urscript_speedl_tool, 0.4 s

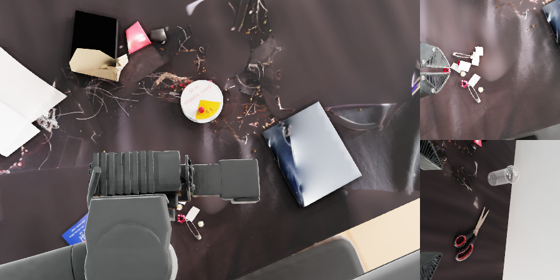R 290 635 309, -47 59 65, 82 2 58, 108. L -69 807 87, 0 100 0, 4 0 -100, 9. Camera 850, 0 98 21, 100 0 0

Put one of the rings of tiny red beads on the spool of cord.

speedl(in_tool([0.000, 0.000, 0.000, 0.00, 0.00, 0.00]), a=5) # right
rq_move(0) # right
speedl(in_tool([0.032, -0.117, -0.023, 0.00, 0.00, 0.00]), a=5) # left
rq_move(237) # left
